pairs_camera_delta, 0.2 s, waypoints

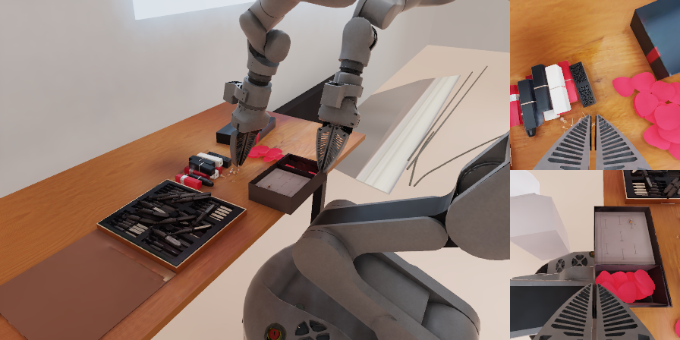R 177 -8 976, -24 96 14, -83 -28 49, 3. L -47 -25 1051, -23 80 55, 71 -25 66, 6. Camera 516, 0 -87 -49

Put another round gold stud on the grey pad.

R: position x=+0 y=+0 z=+0 grip=-3 | L: position x=+2 y=-3 z=+1 rotation rx=+0.4 ry=+0.0 rz=-0.2 grip=-3
